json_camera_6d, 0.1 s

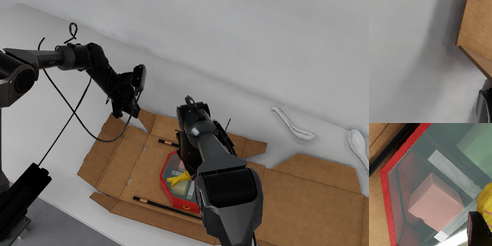R 22 121 1067, 1 61 79, 45 71 -55, 24. L -132 -27 1193, 49 63 60, -8 72 -69, 0. Camera 984, 0 -61 -79
{"right": {"position": [0.022, 0.121, 1.067], "rotation": [0.895, -0.356, 0.269, 0.446, 0.705, -0.551], "gripper": 0.024}, "left": {"position": [-0.132, -0.027, 1.193], "rotation": [0.868, -0.287, -0.406, -0.081, 0.724, -0.685], "gripper": 0.000}}

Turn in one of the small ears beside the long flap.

{"right": {"position": [0.022, 0.121, 1.067], "rotation": [0.895, -0.356, 0.269, 0.446, 0.704, -0.552], "gripper": 0.010}, "left": {"position": [-0.124, -0.028, 1.179], "rotation": [0.869, -0.277, -0.410, -0.087, 0.730, -0.678], "gripper": 0.000}}
